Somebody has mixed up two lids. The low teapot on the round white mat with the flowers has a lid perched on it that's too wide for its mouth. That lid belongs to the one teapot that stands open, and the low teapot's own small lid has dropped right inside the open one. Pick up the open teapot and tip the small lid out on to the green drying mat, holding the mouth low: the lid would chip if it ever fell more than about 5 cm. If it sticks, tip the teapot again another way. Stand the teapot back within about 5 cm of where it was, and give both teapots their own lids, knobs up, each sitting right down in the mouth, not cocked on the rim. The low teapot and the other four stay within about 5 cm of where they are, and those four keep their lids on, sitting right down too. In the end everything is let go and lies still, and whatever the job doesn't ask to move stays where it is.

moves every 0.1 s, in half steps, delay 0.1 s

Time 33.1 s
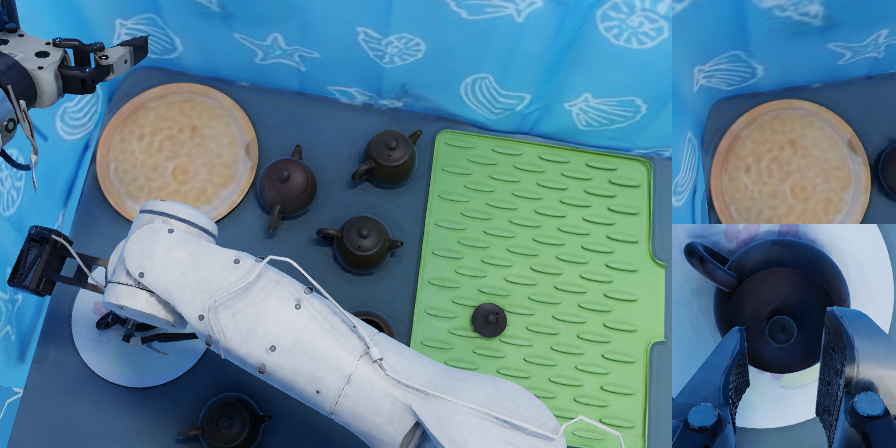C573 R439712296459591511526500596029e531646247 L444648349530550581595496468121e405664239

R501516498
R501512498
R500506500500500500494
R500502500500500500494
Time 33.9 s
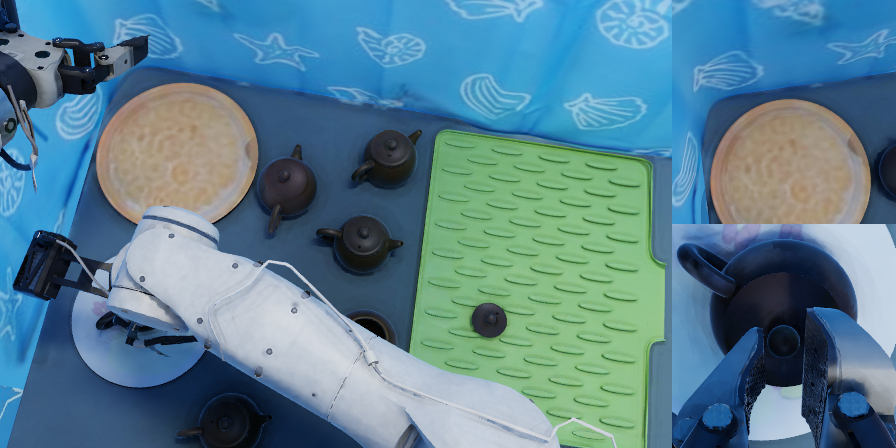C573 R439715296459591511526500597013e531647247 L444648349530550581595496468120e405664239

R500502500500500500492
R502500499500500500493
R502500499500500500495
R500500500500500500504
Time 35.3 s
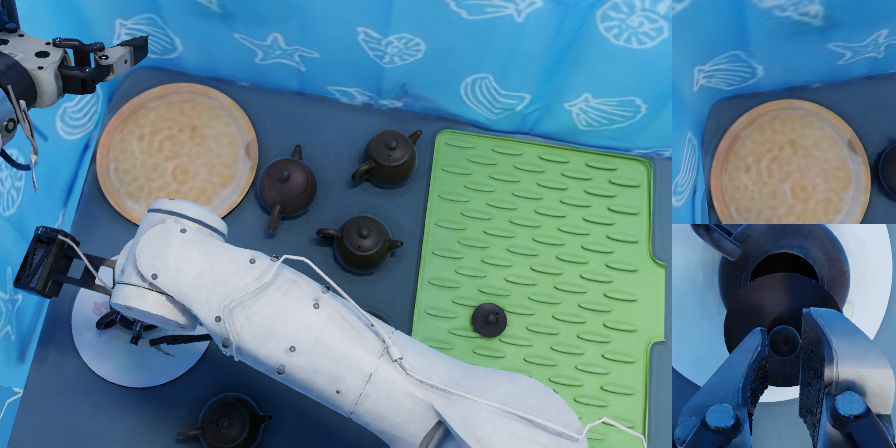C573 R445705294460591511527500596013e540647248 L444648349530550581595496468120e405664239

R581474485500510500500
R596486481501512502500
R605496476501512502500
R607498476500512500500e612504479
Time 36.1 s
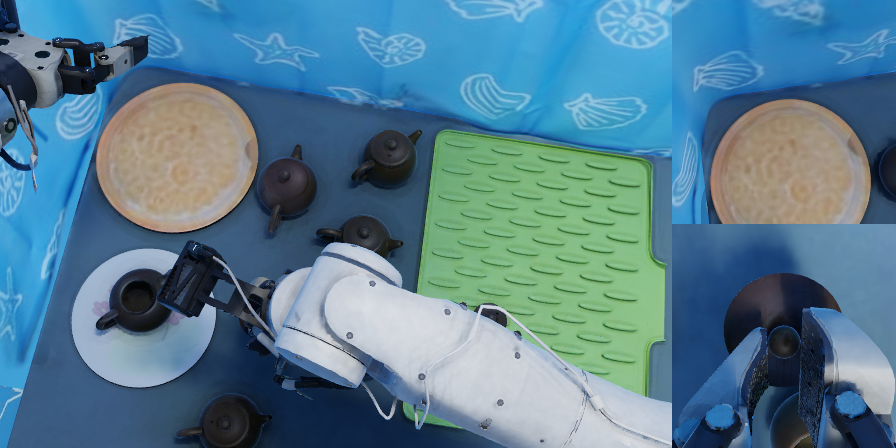C573 R489702286463591519545500589013e581650238 L444648349530550581595496468120e405664239

R602502477500512500500
R595508477500512500500
R580518481500506500500e566480452
R568524484e553480457
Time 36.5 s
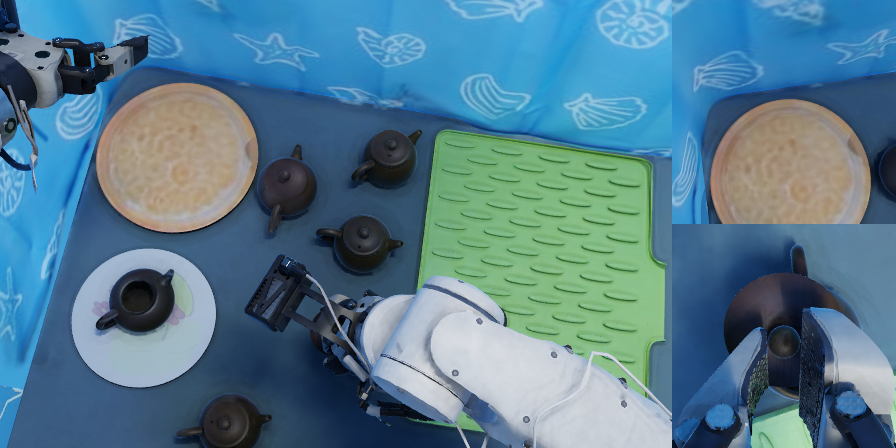C573 R507705282464591521550500587013e595648228 L444648349530550581595496468120e405664239

R552524486
R538522488
R523516492
R515510494
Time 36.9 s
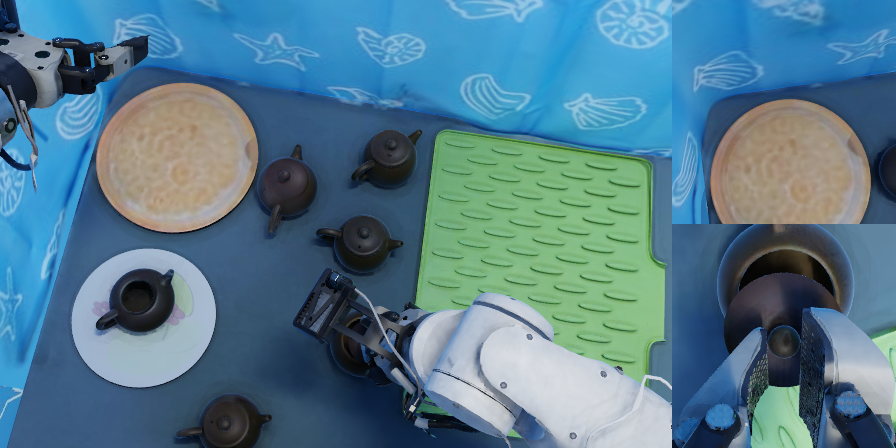C573 R514709280464591521550500587013e601646223 L444648349530550581595496468120e405664239

R505504497
hold
hold
hold
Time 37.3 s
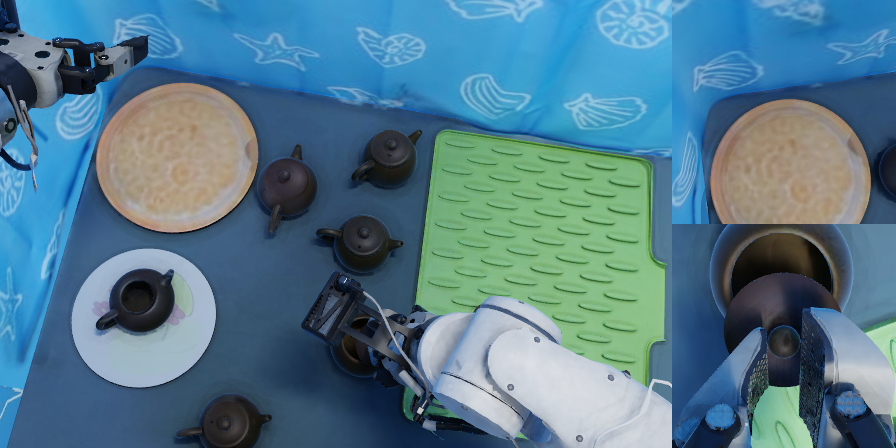C573 R514709280464591521550500587013e601646222 L444648349530550581595496468120e405664239

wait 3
R497502503
R491504506
R491504506
R491504504
R489504507
R489504507
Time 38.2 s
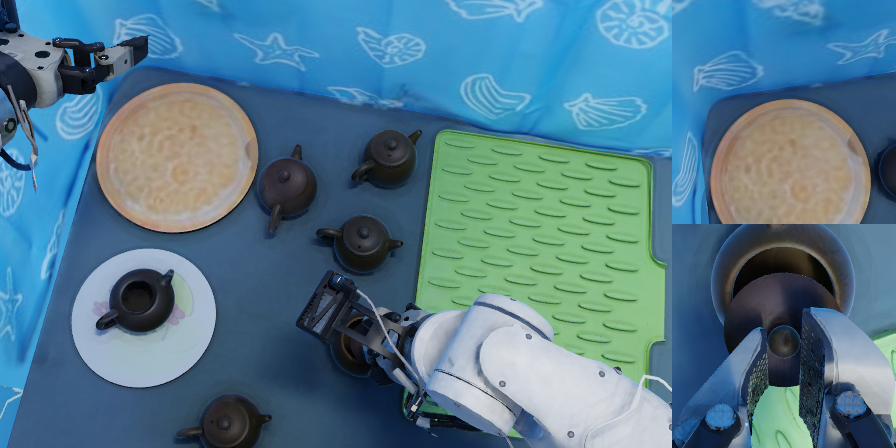C573 R512710281464591521550500587013e600647223 L444648349530550581595496468120e405664239

R491504506
R491506506
R491504506
R495508503
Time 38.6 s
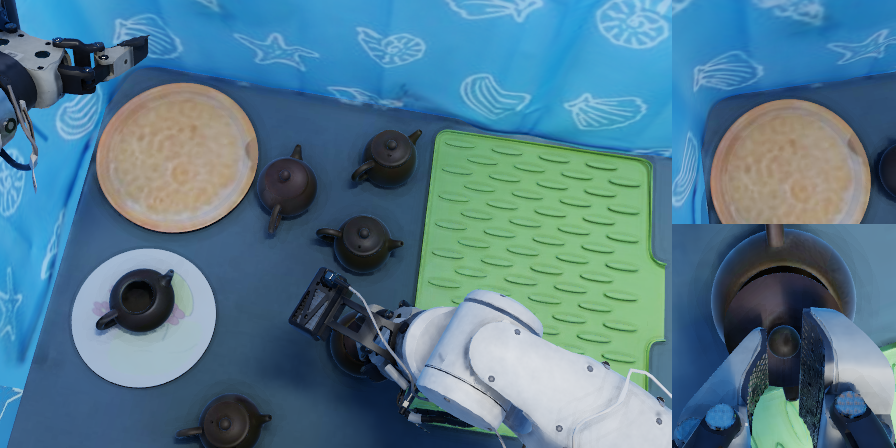C573 R511711282464591521550500587013e599648224 L444648349530550581595496468120e405664239

R499512502
R498510501
R498508501
R498508501
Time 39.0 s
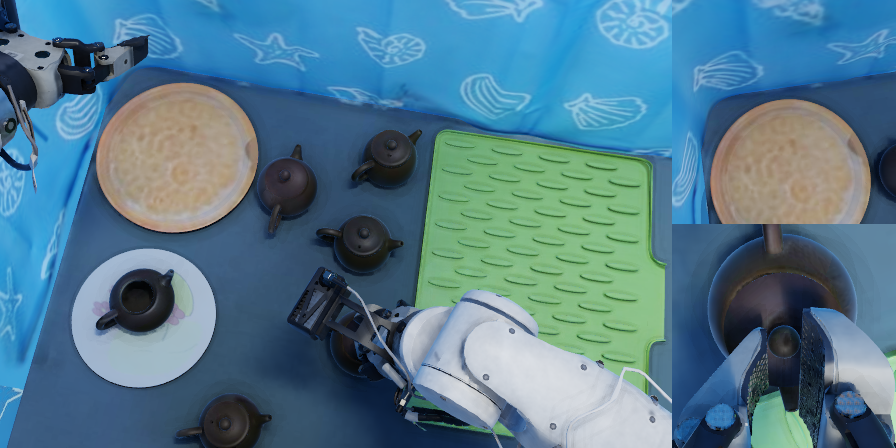C573 R511713282464591521550500587013e598649224 L444648349530550581595496468120e405664239

R500506500
hold
hold
hold
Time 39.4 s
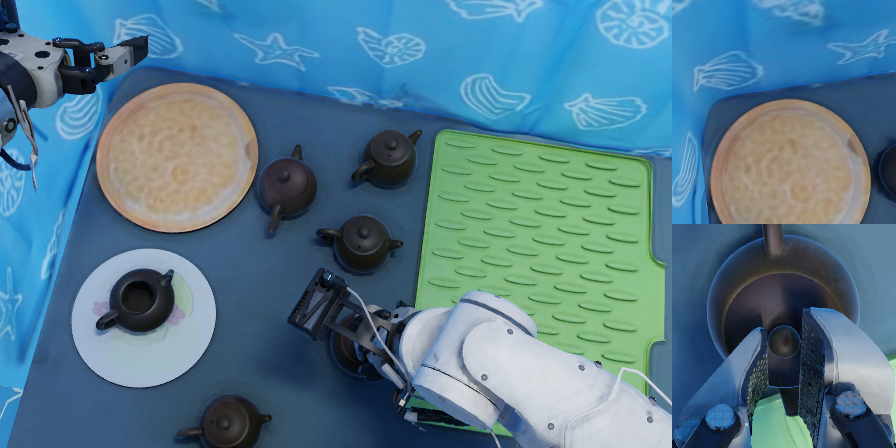C573 R511714282464591521550500587013e598649224 L444648349530550581595496468120e405664239

R498500501500500500516
R498500501500500500516
R500500500500500500512
hold
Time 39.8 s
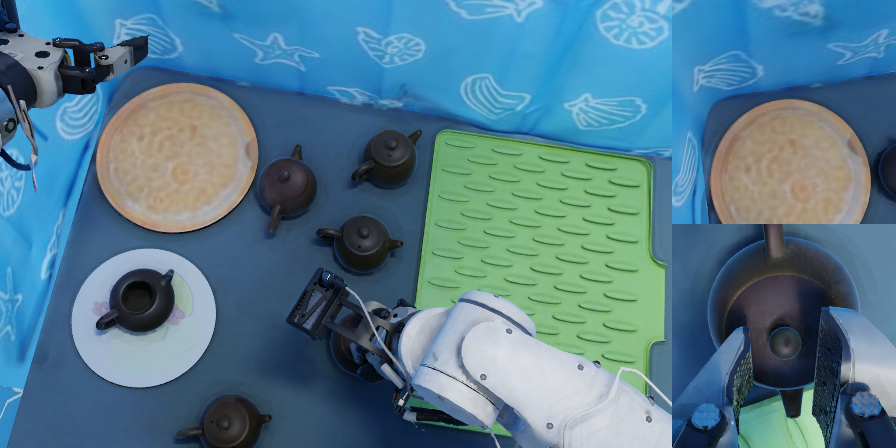C573 R511714282464591521550500587028e598649225 L444648349530550581595496468120e405664239

hold
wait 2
R500488500
R500476500
R518464506500504500500
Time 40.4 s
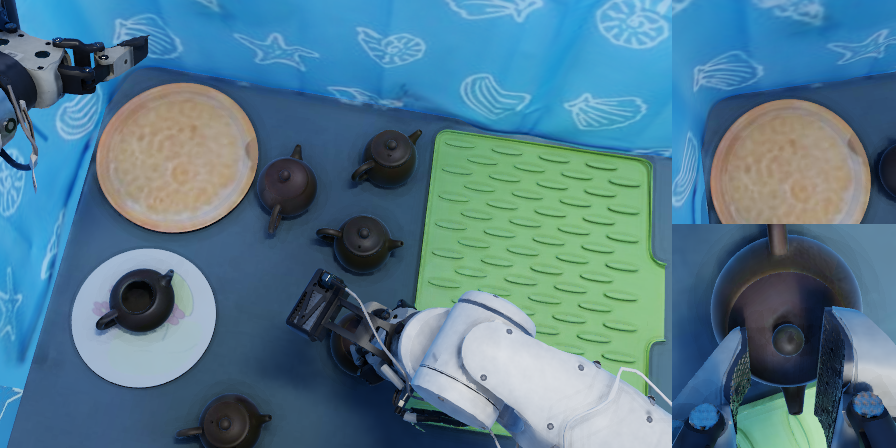C573 R511711282464591520550500587028e599647224 L444648349530550581595496468120e405664239

R536458511500506500500
R576476521499514498500
R604498526499518496500
R619512526497520495500
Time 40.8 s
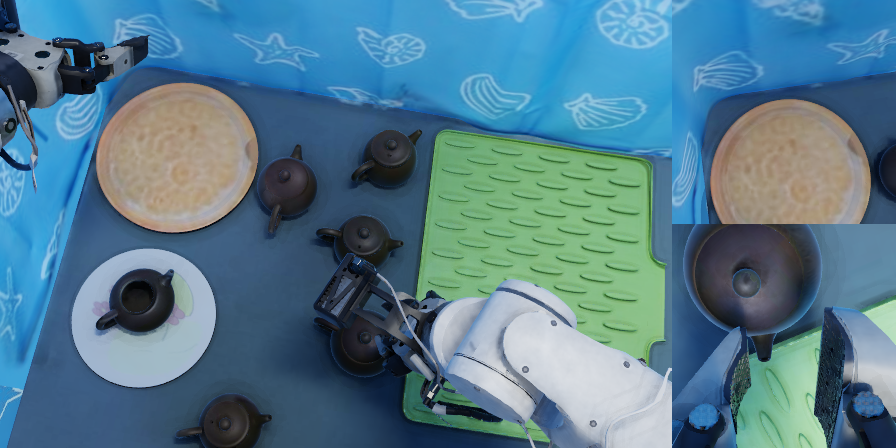C573 R527708286468592522558500582028e605643219 L444648349530550581595496468120e405664239

R616516523497522495500
R599526521497514497500
R581536516499506498500
R561538513e506506478
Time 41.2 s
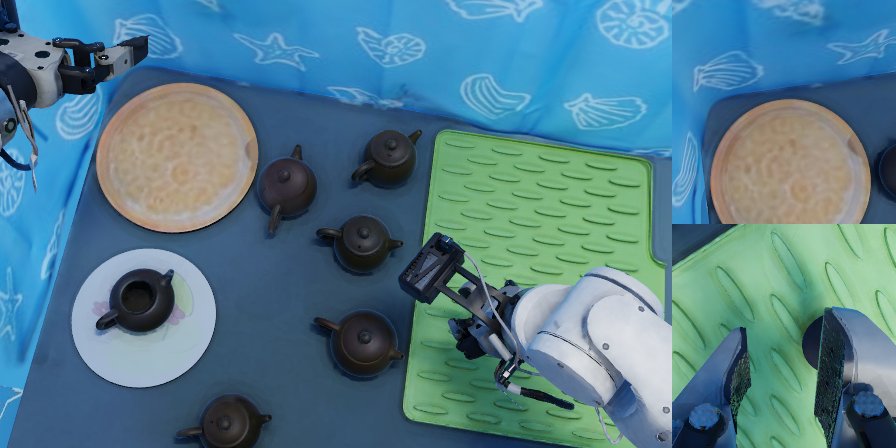C573 R545714290471593524564500577028e609641213 L444648349530550581595496468120e405664239

R548536508e502510483
R526524505
R519514503
R509504502
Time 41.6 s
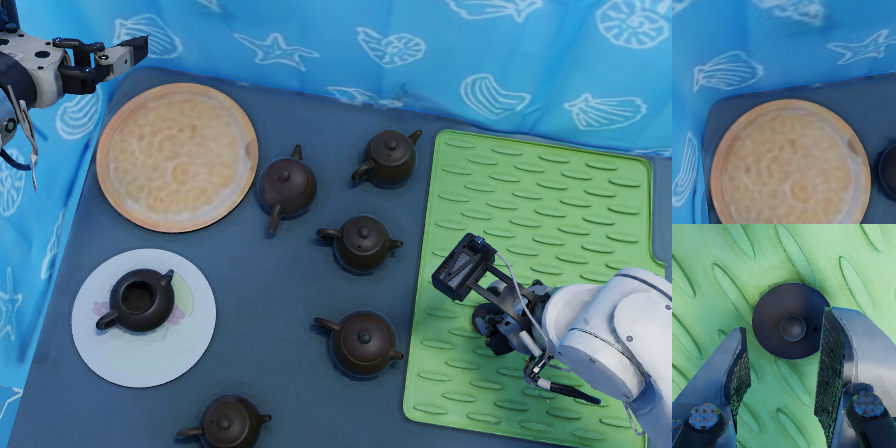C573 R550718290471593524564500577028e610641211 L444648349530550581595496468120e405664239

R504502501
hold
hold
R502506501
R506512498
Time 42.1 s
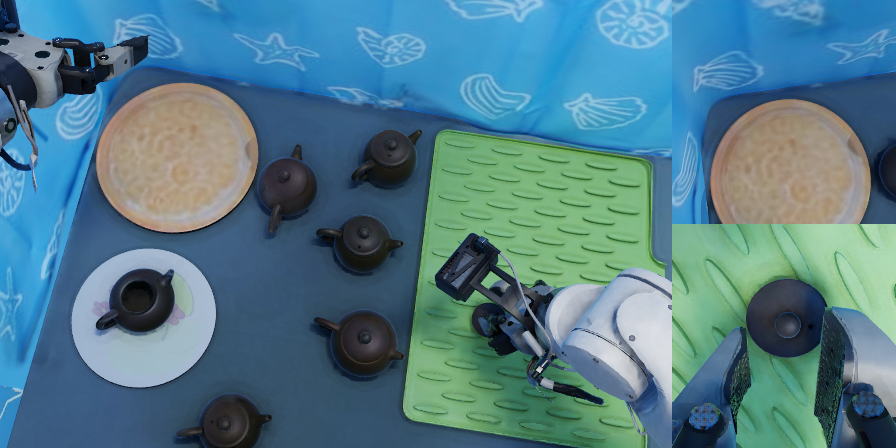C573 R551719291472593524564500576028e610641211 L444648349530550581595496468120e405664239

R505522497
R505530497
R503528497
R499524496
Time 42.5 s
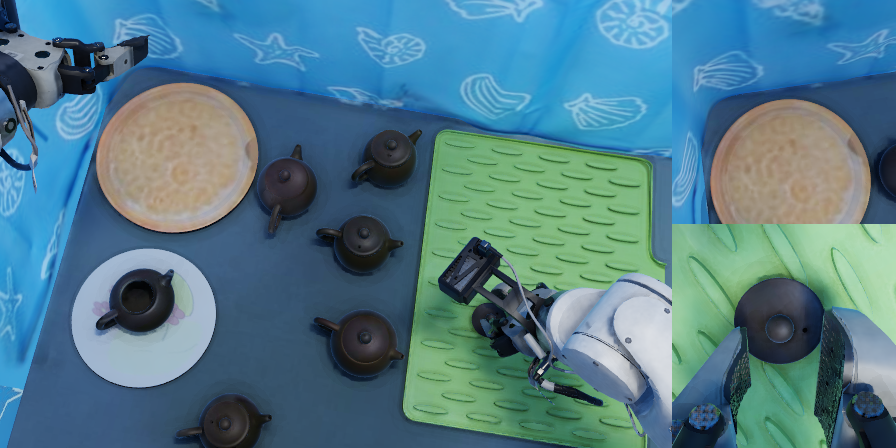C573 R552723290472593524565500576028e610642211 L444648349530550581595496468120e405664239

R498516499
R498510499
R498504501498500501494
R498502499498500501494
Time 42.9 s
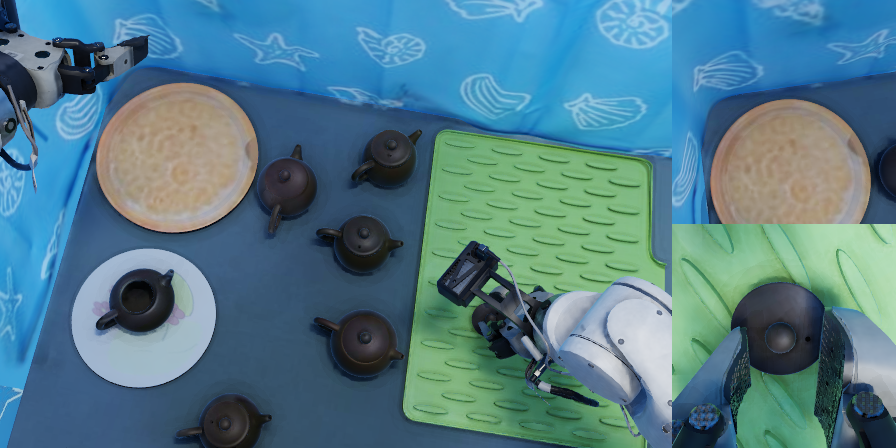C573 R552726290472593524565500576025e609643211 L444648349530550581595496468120e405664239

R498500499500500500488
R498500501500500500488
R498500501500500500489
R498500501500500500492
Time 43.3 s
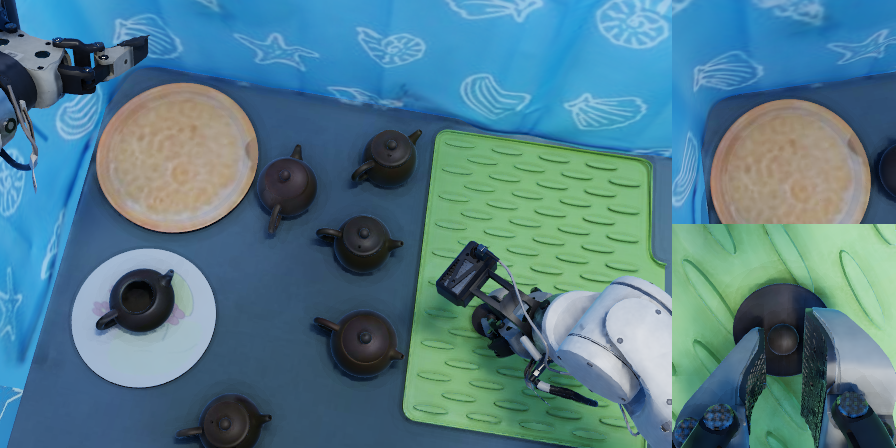C573 R552726290472593524565500576012e609643211 L444648349530550581595496468120e405664239

R500500500500500500493
R500500500500500500495
R500500500500500500495
R500500500500500500504
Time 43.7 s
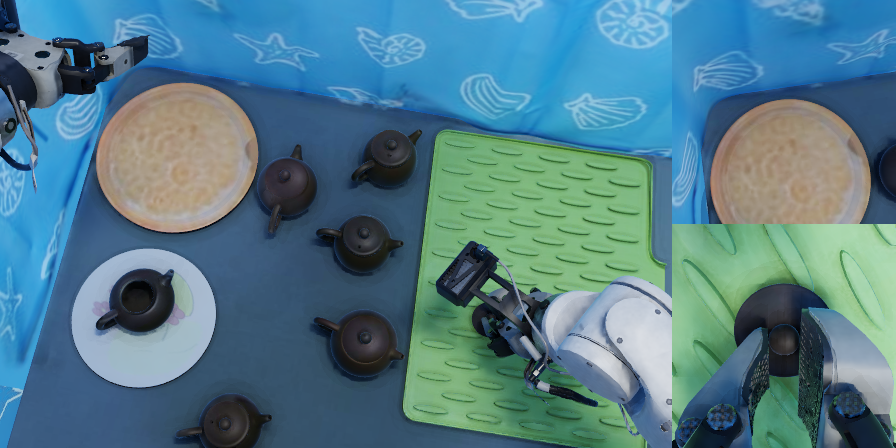C573 R552726290472593524565500576012e609643211 L444648349530550581595496468120e405664239

hold
hold
hold
R492486500
R486474502
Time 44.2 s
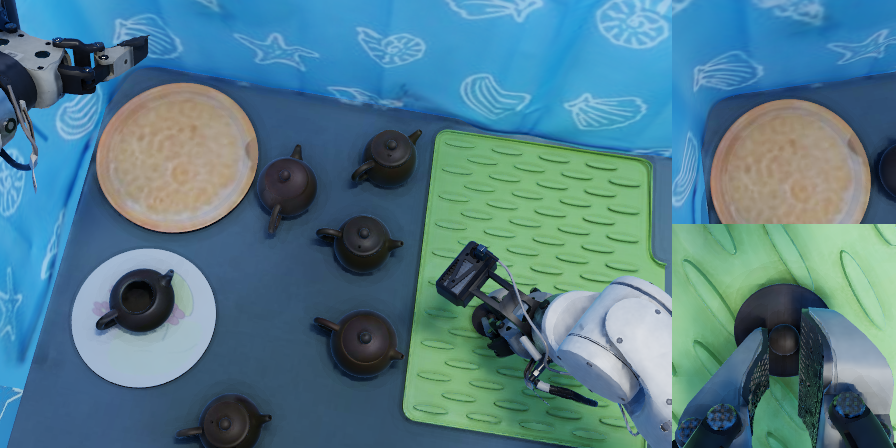C573 R552725290472593523565500576012e609643211 L444648349530550581595496468120e405664239

R472446503
R464424505
R452416507
R446422508
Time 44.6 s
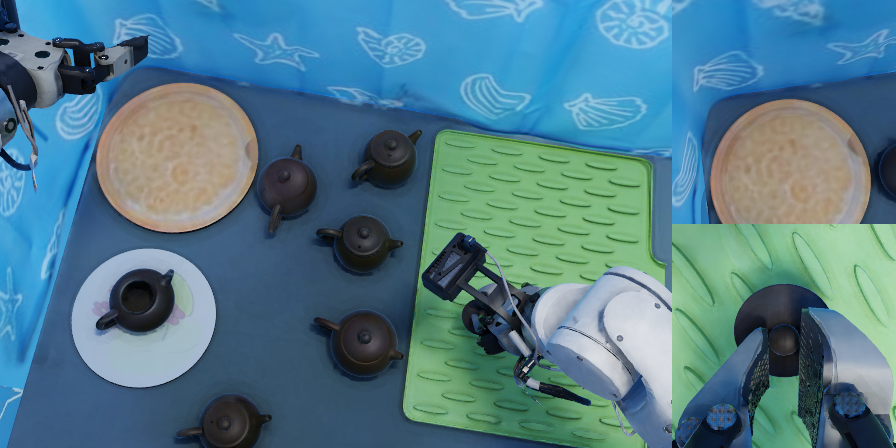C573 R545713290472593523565501576012e608642214 L444648349530550581595496468120e405664239

R422442508502492501500
R403458509502488501500
R384478506502486501500
R371490505502484501500
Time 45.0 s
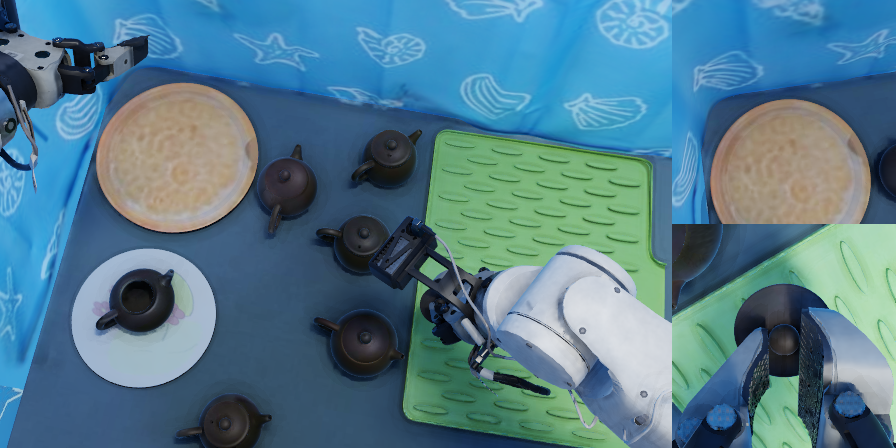C573 R523704291470593522559500581012e599645225 L444648349530550581595496468120e405664239

R367496504500482500500
R367496506500482500500
R367496506500484500500
R369496506500484500500
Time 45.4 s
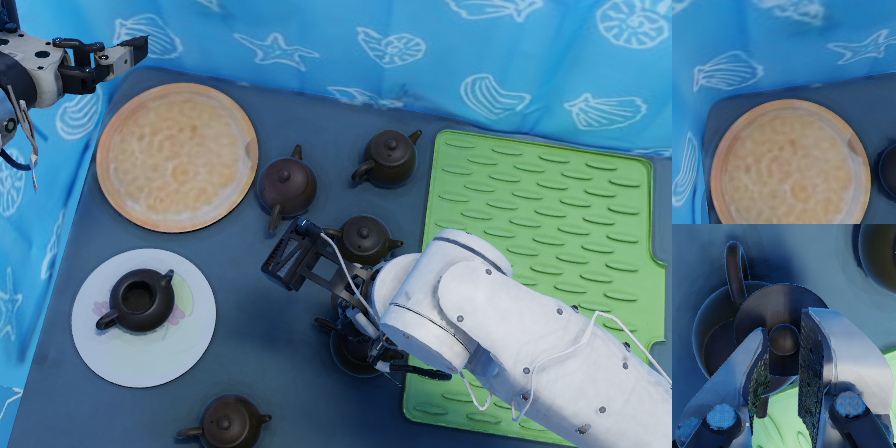C573 R500704292468593518550500586012e585648237 L444648349530550581595496468120e405664239

R369496506500484500500
R367498506500484500500
R371500505500484500500e396480546
R375500504500484500500e395474540
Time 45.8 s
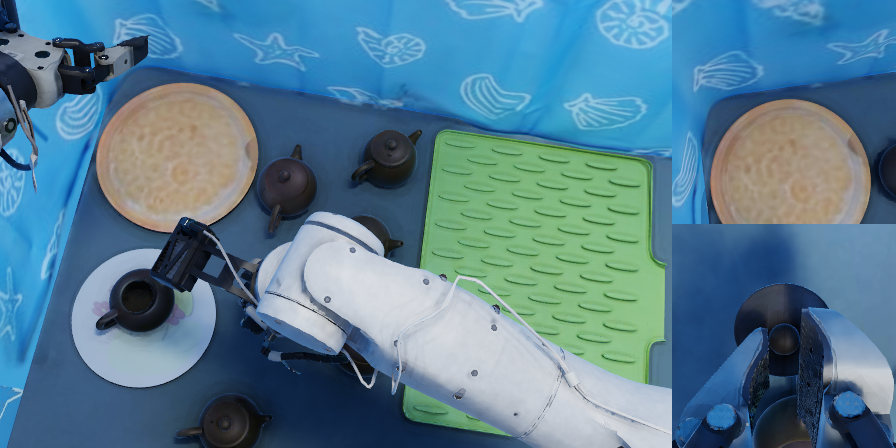C573 R470703293466593514539501592012e562648247 L444648349530550581595496468120e405664239

R392508508502488499500
R402516505500492500500
R422528504
R435534503
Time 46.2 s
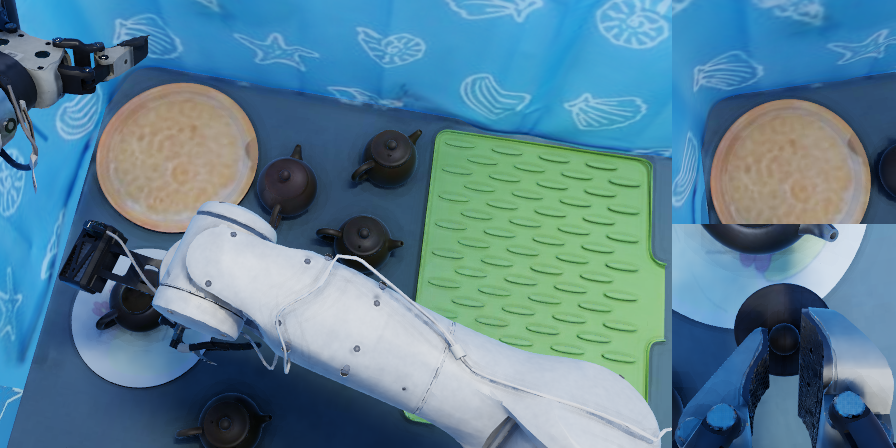C573 R451707294465593512534500594012e544645250 L444648349530550581595496468120e405664239

R451532501
R460526498
R473518501
R484512500
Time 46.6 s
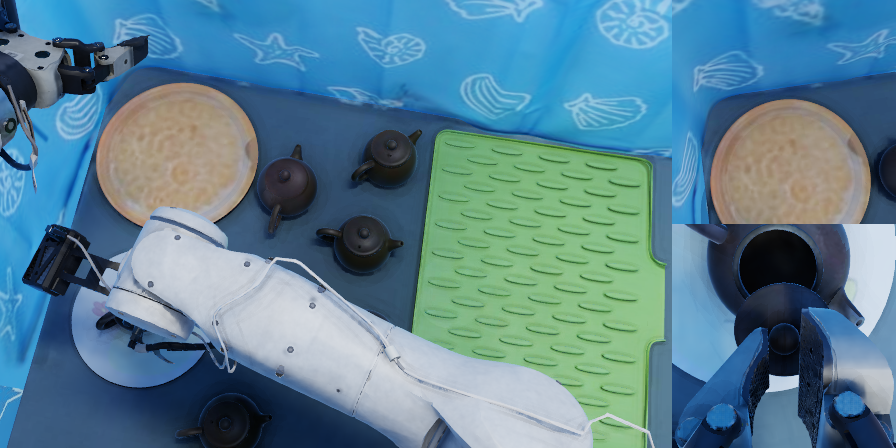C573 R444711294465593512534501594012e536645249 L444648349530550581595496468120e405664239

R494506500
hold
hold
hold
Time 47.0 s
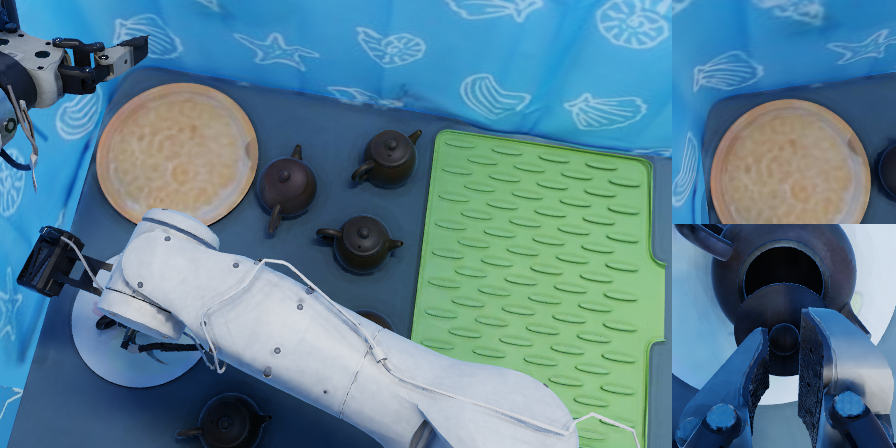C573 R443712294465593512534501594012e533644249 L444648349530550581595496468120e405664239

R496504501
R490506503
R490506503
R492506502
R492508502
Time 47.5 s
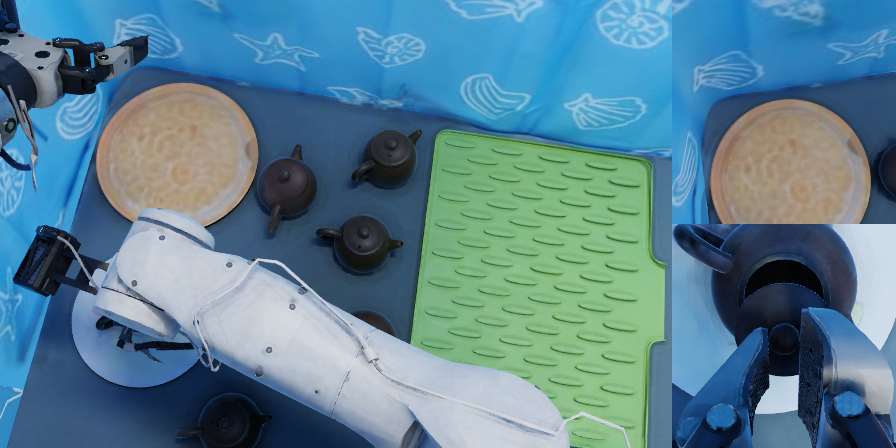C573 R442713295465593512534501594012e531644249 L444648349530550581595496468120e405664239

R492506500
R492506500
R490508503
R494508502
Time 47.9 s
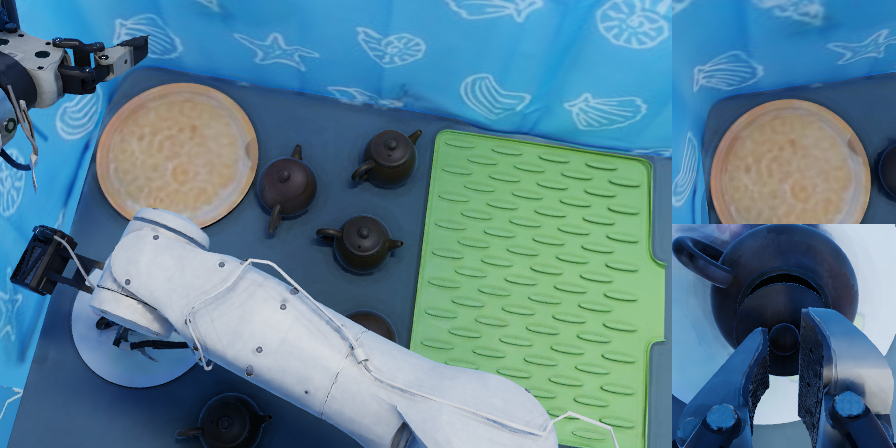C573 R440714295465593512534500594012e529644248 L444648349530550581595496468120e405664239

R498508501
R500512500
R498508499
R498508499
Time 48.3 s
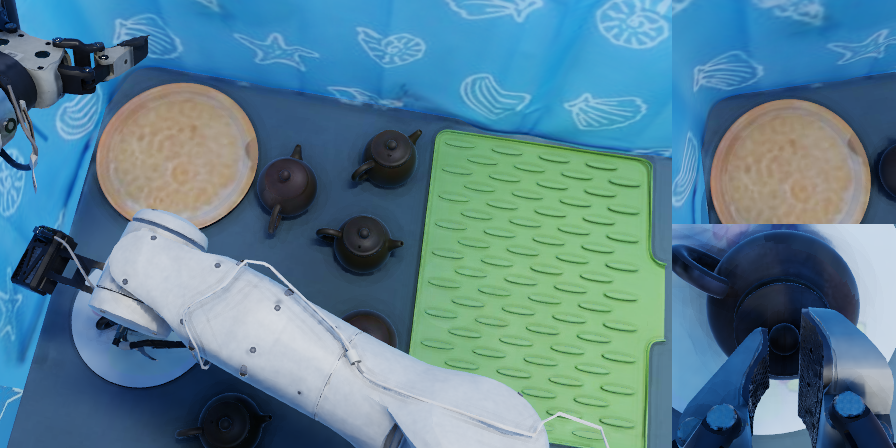C573 R440716296465593512534501594012e528644248 L444648349530550581595496468120e405664239

R498508499
R500506500
R500502500
hold
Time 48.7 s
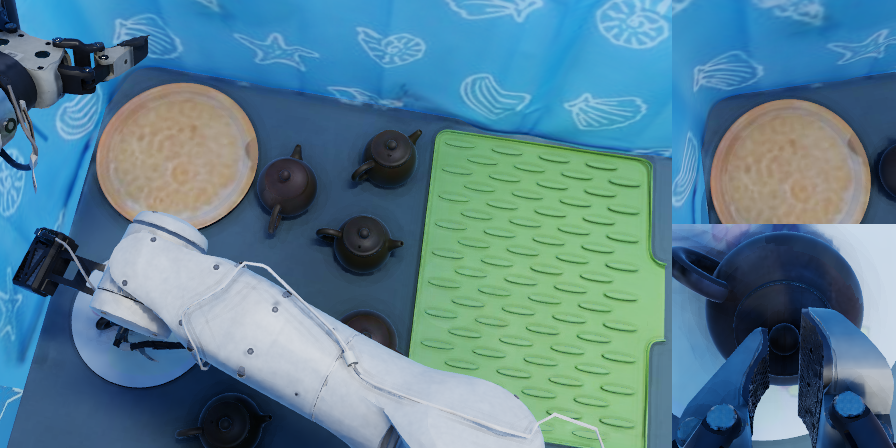C573 R440717296465593512534501594012e527644247 L444648349530550581595496468120e405664239

hold
R499500498500500500517
R499500498500500500517
R500500500500500500512
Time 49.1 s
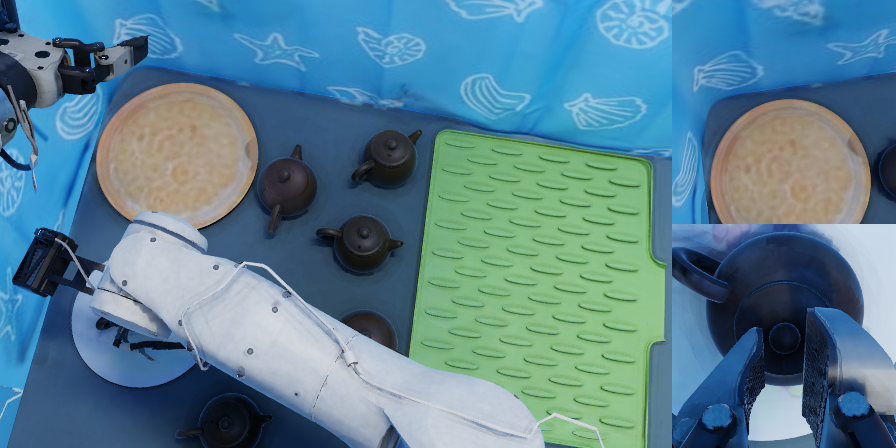C573 R439717295465593512534501594026e527644247 L444648349530550581595496468120e405664239

hold
hold
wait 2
R500492500
R500482500
